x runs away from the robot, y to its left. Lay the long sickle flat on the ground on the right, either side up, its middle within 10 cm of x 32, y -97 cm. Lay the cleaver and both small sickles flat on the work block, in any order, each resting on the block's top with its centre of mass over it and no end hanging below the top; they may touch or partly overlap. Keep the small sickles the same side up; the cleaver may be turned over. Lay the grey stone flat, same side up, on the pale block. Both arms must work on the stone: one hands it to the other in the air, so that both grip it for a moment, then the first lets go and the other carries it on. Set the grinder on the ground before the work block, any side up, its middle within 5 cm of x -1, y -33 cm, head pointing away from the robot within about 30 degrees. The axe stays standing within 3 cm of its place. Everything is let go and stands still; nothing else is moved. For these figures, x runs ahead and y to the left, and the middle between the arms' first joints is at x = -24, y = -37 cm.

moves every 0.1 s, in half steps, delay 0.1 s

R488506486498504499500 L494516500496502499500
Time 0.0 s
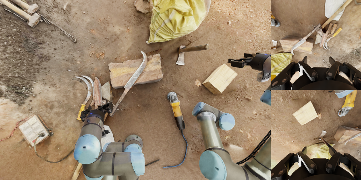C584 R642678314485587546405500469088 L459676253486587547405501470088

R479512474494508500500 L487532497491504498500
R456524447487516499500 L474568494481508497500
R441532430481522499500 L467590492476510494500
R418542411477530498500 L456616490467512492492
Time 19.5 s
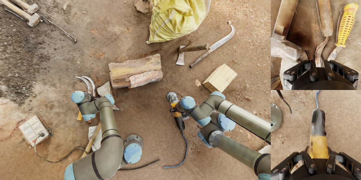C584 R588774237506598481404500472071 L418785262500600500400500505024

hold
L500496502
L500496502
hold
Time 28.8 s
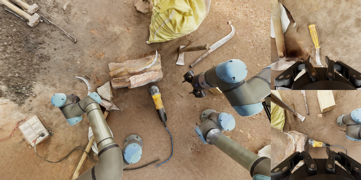C584 R577684273492600496547500412066 L401764257500600500412500547060

L495572495500492500490
L492586494500490502490
L495584495500494500490
L497568497
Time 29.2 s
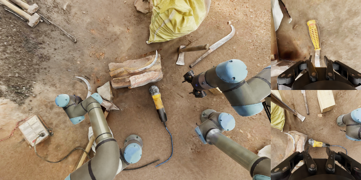C584 R577684273492600496547500412066 L400776256500600500410500544050

L500546500
L501536498
L502518500
L501508498
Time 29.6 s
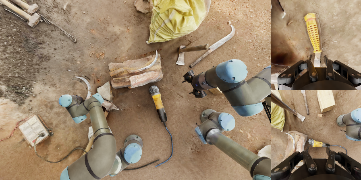C584 R577684273492600496547500412066 L400784256500600500410500543050

L502500500500500500460
L502500500500500500460
L500500500500500500460
L500500500500500500466
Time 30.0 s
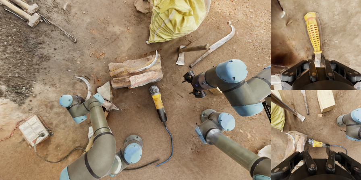C584 R577684273492600496547500412066 L400785256500600500410500543029

L500500500500500500476
L500500500500500500476
L500500500500500500476
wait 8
L500482500
L500464500
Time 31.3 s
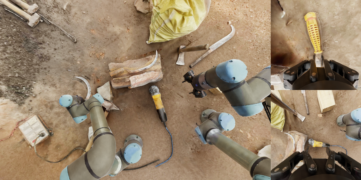C584 R577684273492600496547500412066 L400785256500600500410500543024

L500438502
L503428503500504502490
L506398507500508502490
L509376510500512500490
